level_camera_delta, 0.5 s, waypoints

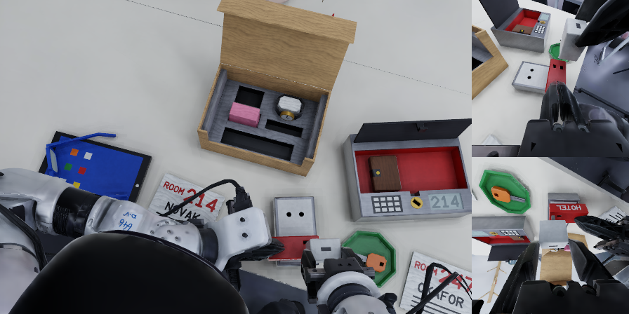R 116 561 54, -4 83 56, -100 -3 -3, 40. L 61 612 66, 87 50 6, 15 -15 -98, 0. Camera 669, 0 95 31, 100 0 0

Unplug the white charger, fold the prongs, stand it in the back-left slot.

R510500508501505501460 L511497502485503510500
